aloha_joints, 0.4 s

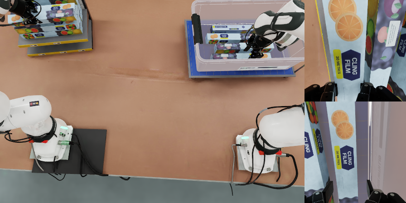R joints 2 4 -2 -141 20 138 72, 454 -487 119, -9 21 -97, -99 -6 8, 65. L joints 16 -7 -2 -136 -29 139 -62, 533 611 249, 29 -25 -92, 95 17 26, 37. Camera -196 -1 1142, 33 1 -94, 5 -100 0
[0.284, -0.114, -0.041, -2.371, -0.510, 2.418, -1.084, 0.42, 0.037, 0.065, -0.038, -2.458, 0.342, 2.415, 1.255, 0.73]

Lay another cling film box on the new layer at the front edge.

[0.290, -0.084, -0.042, -2.354, -0.507, 2.421, -1.077, 0.00, 0.036, 0.075, -0.038, -2.465, 0.342, 2.446, 1.250, 0.72]
